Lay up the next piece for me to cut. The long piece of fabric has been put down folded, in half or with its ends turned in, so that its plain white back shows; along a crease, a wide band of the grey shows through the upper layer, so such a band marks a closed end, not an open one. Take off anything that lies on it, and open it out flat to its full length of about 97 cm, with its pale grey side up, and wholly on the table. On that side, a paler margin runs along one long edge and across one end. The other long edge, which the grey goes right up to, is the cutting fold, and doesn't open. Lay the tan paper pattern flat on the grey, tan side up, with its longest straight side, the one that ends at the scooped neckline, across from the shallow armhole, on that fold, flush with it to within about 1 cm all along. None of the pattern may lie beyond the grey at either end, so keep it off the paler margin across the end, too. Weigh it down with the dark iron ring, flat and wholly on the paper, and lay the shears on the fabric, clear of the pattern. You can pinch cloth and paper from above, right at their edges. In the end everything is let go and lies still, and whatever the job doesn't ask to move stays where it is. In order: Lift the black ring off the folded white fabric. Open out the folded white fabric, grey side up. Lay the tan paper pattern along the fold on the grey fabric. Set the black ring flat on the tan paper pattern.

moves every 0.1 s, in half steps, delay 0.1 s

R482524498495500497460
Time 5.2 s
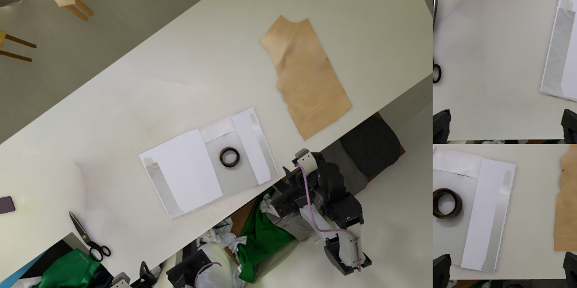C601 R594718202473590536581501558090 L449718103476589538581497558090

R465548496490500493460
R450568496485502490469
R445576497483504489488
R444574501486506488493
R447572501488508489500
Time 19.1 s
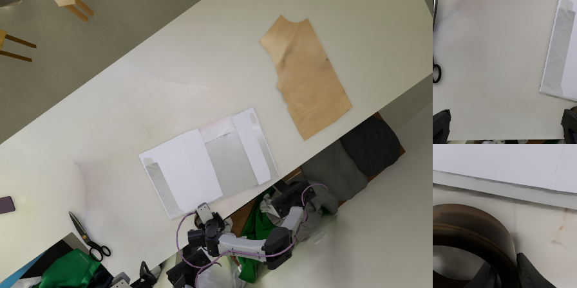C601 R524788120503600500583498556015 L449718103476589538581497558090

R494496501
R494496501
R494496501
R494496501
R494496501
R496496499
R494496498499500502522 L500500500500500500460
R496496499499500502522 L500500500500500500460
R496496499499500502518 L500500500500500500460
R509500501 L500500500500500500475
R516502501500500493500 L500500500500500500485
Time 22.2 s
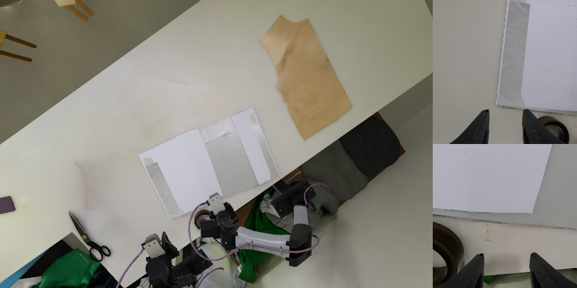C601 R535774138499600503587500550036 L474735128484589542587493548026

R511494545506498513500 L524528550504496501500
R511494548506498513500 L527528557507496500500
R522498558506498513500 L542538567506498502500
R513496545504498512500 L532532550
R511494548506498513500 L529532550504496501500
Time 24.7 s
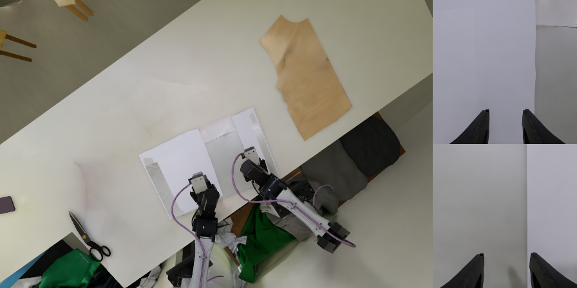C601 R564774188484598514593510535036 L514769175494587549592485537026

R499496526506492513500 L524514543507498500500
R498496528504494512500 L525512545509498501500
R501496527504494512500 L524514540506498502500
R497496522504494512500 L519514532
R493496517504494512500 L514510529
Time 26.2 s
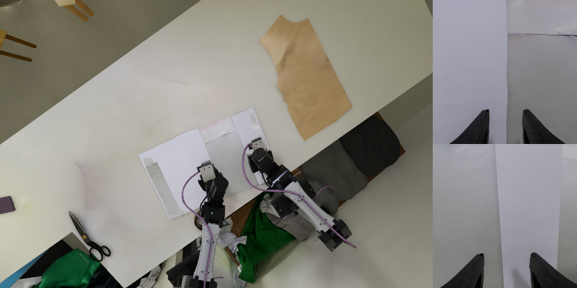C601 R569774197479596516592514536036 L522775184496586551592483535026

R489500502503496507500 L502502511
R492500502 L500502507
R494498501
hold
hold
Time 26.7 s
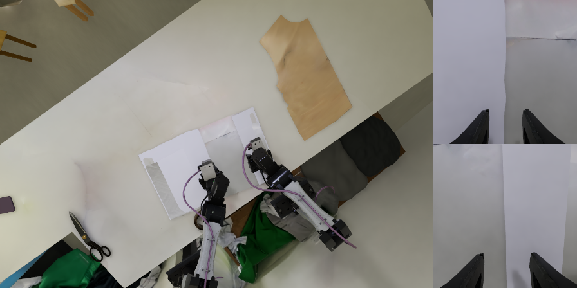C601 R567774197476596516591517538036 L523775186495585552592484536026

hold
hold
hold
R498522499500502500490 L501524498
R497542498500502500490 L503544499
R495552497498502499494 L504556498
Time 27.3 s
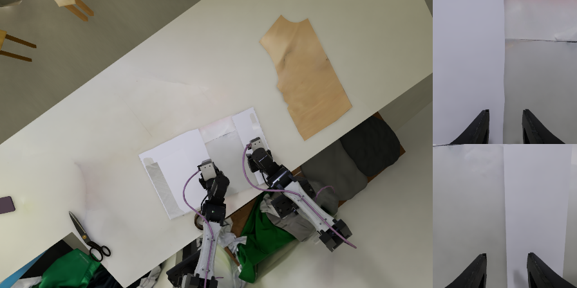C601 R567775197475595517591517538029 L523775187495585553592483536026

R494552501 L501562491
R491548503 L501556488
R491542503 L499544490
R492532502 L500532493
R493530500 L499530490
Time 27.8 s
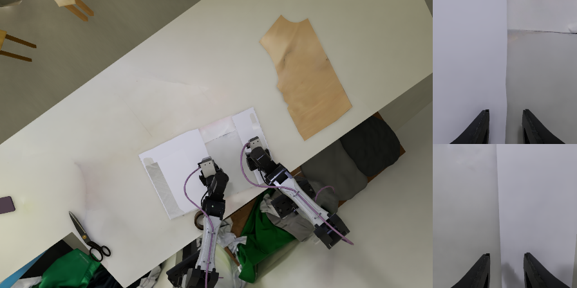C601 R567782197475595517591517538026 L523784187495585553592483536026

R496530499 L498530489
R497532498 L497534486
R498534496 L497536486
R498534496 L498538484
R498528496 L498530484
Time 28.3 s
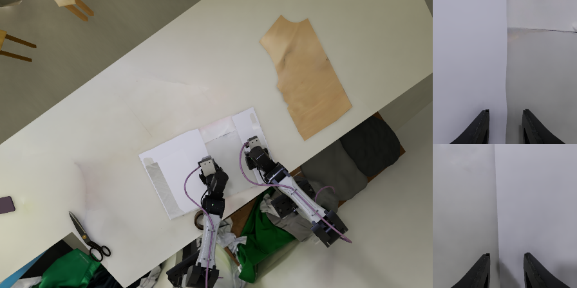C601 R567785198475595518591517538026 L523787188495584554592483536026

R498522496 L498524484
R498516496 L497522483
R498516496 L497522483
R501514496 L497522483
R502510497 L497522483494502501500
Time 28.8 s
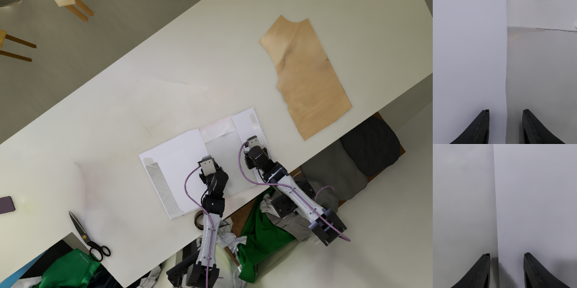C601 R566787198475595518591517538026 L524787188495583555592482536026

R502510497 L497520483494502501500
R501510496 L497518483493502500500
R501510496 L498518482493502500500
R501510496 L498518482490502501500
R502510497 L498518482490502501500
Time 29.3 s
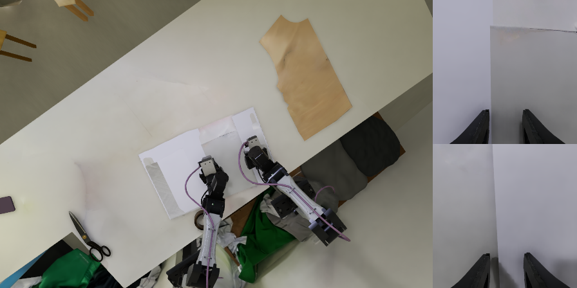C601 R566787198475595518591517537026 L523788188494583556592482536026

R501510496 L498518482490502501500
R501510496 L498518482490502501500
R501510496 L498518482490502501500
R501510496 L498518482490502501500
R501510496 L497516483490502501500
R501510496 L497516483490502501500
R501510496 L497514486493502500500
R501510496 L498514484493502500500
R501510496 L500514486493502500500
R501510496 L500514486493502500500
R502510497 L500514486493502500500
R501510496 L500514486493502500500
R501510496 L500514486493502500500
R501510496 L500514486493502500500
R501510496 L500514486493502500500
R501510496 L500514486493502500500
R501508496497498498474 L500510486493502500474
R502508497497498498474 L500506486493502500474
R500506493496498499491 L505504489494504498491
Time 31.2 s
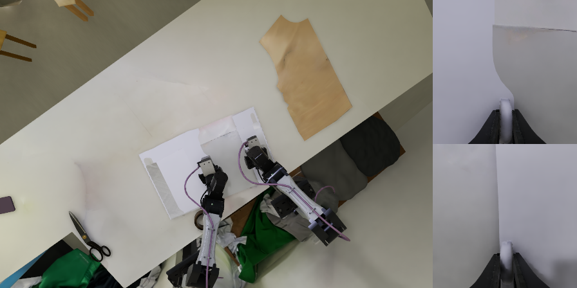C601 R566787198475595518591517537009 L522788188493583556592483536009

R503506495497500498492 L505504489494502498492
R503506495497500498492 L505504489494502498492
R503506495 L505504489
R503506495 L505504489
R503506495 L505504489
R503506495 L505504489
R503506495 L505504489
R503506495 L505504489
R503506495 L504504491
R503506495 L504504491
R503506495 L504504491
R503506495 L504504491
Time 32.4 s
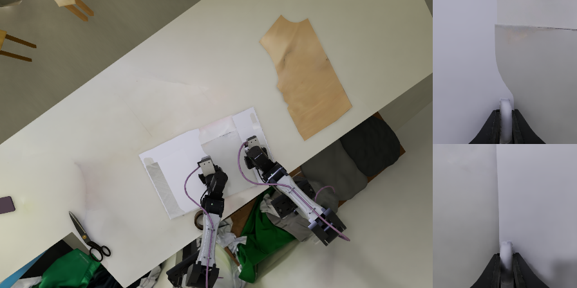C601 R566787198475595518591517538009 L522788187493583555592484536009

R503506495 L503504492
R503506495 L504504493
R503506495 L504504493
R505506496 L504504493
R505506496 L503504495
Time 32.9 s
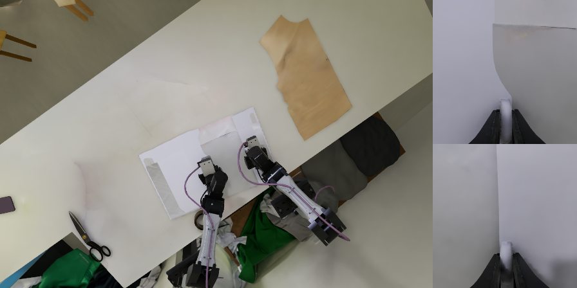C601 R566787198475595518591517538009 L522788187493584554592484536009

R505506496 L503504495
R505506496 L503504495
R505506496 L503504495
R505506496 L503504495
R505506496 L503504495
R505506496 L505504496
R505506496 L504504498
R504506498 L504504498
R504506498 L504504498
R504506498 L504504498
R506492499498504496492 L502474497499500502492
R507480497499504494492 L499444497499500504492
R508468498500504493492 L498416496
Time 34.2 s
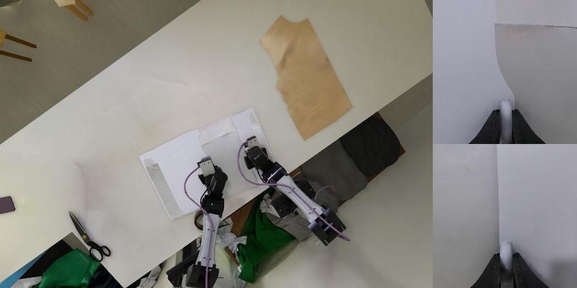C601 R566787197475595518590516539009 L522788186493585553592485536009

R509468501500504493492 L497416501
R513458509502506494492 L494396508507502507492
R512450515506508494492 L492380516512502508492
R512440518509508494492 L491360521516504508492
R509444523509508497492 L492372526521504509492
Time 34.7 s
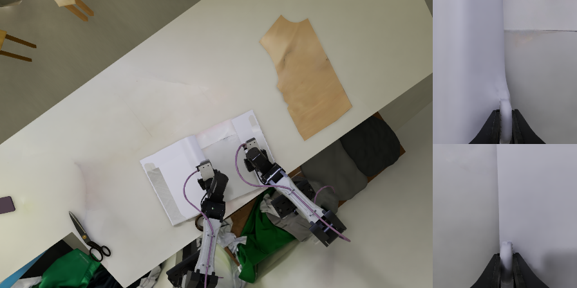C601 R567785194480597513590514541009 L521780181491589544592490539009

R507438529514508497492 L484366528523504508492
R507432536516508498492 L476360529525504509492
R508424539518508498492 L468348529526502512492
R504432541521508502492 L474364535528502512492
R499442540521508504492 L481382540529504510492
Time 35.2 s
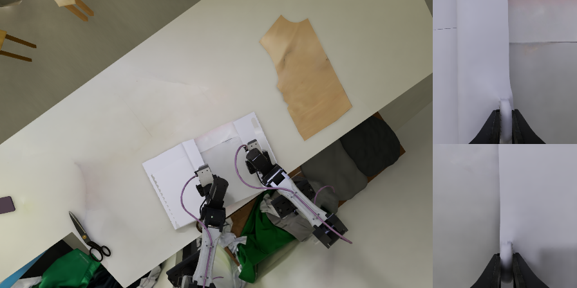C601 R569780193485598510590510542009 L518768178489591540592494539009

R503440543521510504492 L473382537529504510492
R506434545519510503492 L462366535531504511492
R507422550522510503492 L453344534534504511492
R507430550523510506492 L462354539537504510492
R506440549523510506492 L472372542538504508492
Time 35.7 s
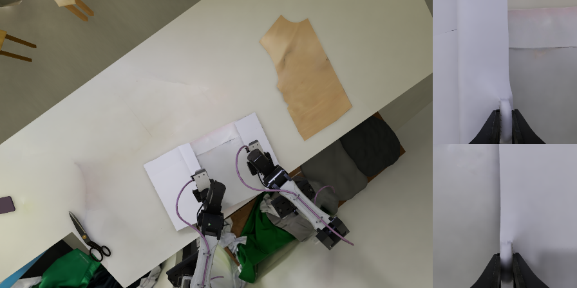C601 R570776193487599510590508542009 L514759176487592538592497539009

R509442547520510506492 L467378538535506509492
R514436550520510506492 L453370534533504508492
R519428551520512506492 L441348530536506507492
R514434548519512508492 L456358533536506507492
R507442543519512508492 L469376535539508507492
